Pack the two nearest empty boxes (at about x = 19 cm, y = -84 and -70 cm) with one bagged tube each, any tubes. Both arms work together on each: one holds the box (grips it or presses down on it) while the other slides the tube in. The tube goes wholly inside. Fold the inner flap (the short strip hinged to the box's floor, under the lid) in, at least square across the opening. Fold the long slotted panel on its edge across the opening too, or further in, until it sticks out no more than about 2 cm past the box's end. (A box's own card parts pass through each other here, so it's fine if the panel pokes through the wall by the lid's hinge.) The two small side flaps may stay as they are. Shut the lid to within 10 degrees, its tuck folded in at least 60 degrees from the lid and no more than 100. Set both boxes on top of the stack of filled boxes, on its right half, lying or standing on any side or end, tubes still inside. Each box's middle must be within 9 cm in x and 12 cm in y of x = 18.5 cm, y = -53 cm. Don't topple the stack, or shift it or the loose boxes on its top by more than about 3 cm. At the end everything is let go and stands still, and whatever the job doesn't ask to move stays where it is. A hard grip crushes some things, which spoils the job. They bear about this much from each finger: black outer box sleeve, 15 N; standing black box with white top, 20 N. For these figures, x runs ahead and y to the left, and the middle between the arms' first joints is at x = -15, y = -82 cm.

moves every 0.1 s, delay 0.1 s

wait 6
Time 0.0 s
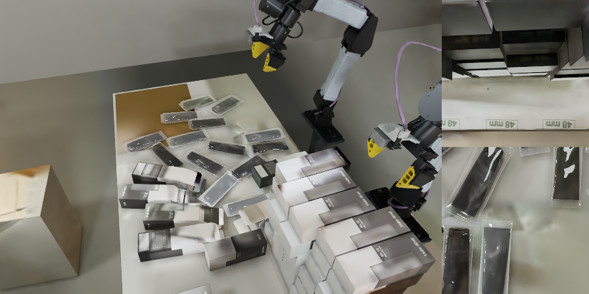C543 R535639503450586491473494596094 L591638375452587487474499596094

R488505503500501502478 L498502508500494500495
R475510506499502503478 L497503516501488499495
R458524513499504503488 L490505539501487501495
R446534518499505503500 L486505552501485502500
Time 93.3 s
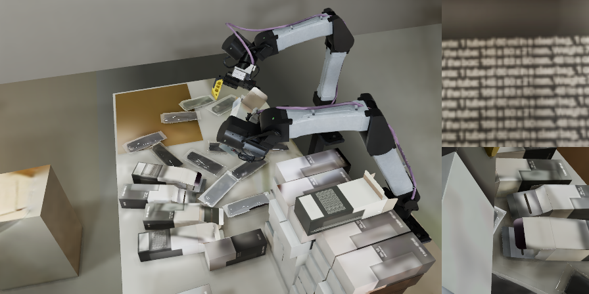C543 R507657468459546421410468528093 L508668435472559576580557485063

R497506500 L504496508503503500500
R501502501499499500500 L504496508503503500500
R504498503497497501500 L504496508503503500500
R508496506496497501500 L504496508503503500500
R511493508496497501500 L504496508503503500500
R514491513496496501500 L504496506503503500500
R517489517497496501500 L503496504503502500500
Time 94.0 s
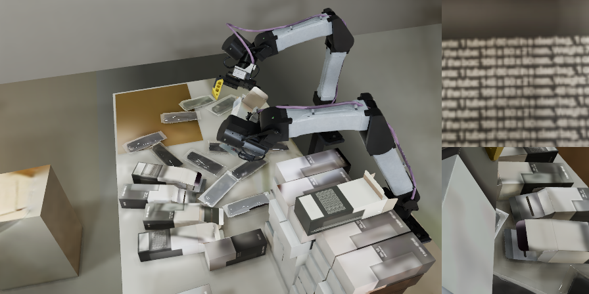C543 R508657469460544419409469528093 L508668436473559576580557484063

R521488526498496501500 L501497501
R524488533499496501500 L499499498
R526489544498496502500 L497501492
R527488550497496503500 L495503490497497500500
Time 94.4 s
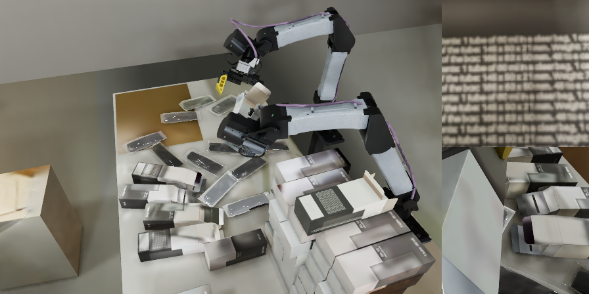C543 R511656476462542418408470527093 L510666440477555580580558483063

R521489549496498504500 L495503490497497500500
R516490542496498504500 L495503490497497500500
R513492523496497502500 L495503491496497501500
R511493509496496501500 L495503494497498501500
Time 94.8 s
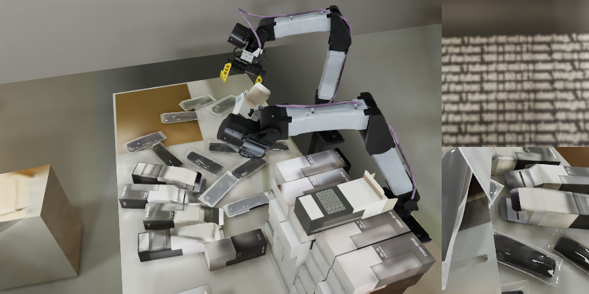C543 R514656493458541419410467529093 L510666439477555580581557484063

R511490500496496501500 L496503496497499501500
R509488499495497501500 L497503497497499501500
R507488500495498501500 L498505498
R506488500495499501500 L499506499
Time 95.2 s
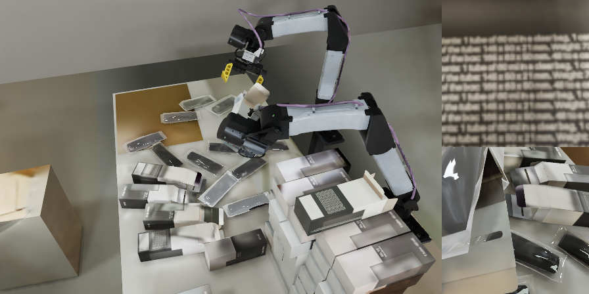C543 R516656494460541418410467527093 L509665438475556579580558484063

R505490500496499500500 L499505499
R503493501 L500504500
R502495501 L500504501
L500504501
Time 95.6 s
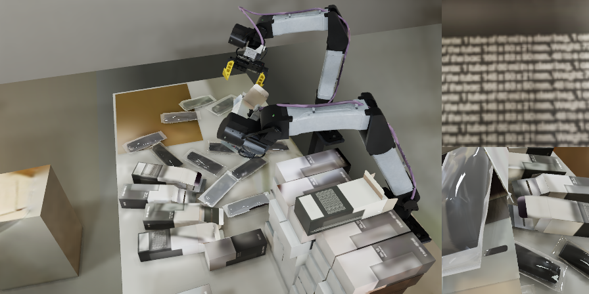C543 R517654494461538416410467527093 L509666437474557578580558484063

L500504501
L500503501
L500503501
L500503501
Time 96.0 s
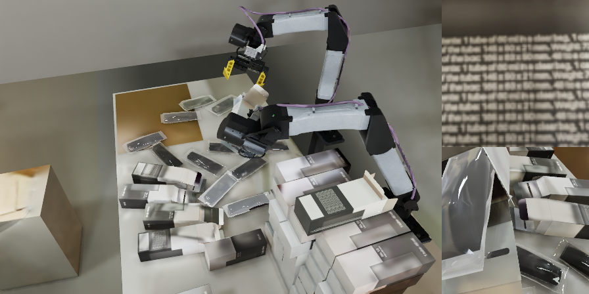C543 R517653493462537416409467527093 L509666437474557578580558484063

L500503501
L500503501
hold
hold
hold
